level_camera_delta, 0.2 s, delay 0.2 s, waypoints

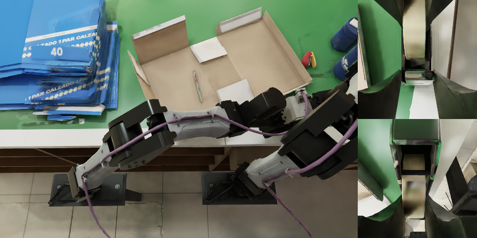R 381 713 253, 0 100 1, 18 1 -98, 25. L 310 731 238, 86 49 16, 18 0 -98, 44. Camera 796, 0 95 32, 100 0 0

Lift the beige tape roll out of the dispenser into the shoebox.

R502459500500500501486 L499503501499500501471
